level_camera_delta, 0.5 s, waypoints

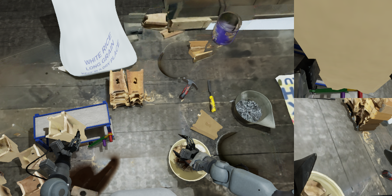R 165 1278 343, -58 53 61, 28 -58 77, 95. L -342 1102 340, -1 44 90, 86 -45 23, 72. Camera 1494, 1 90 43, 100 -1 0

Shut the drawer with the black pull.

R634521564457522486506 L393502548505501550478
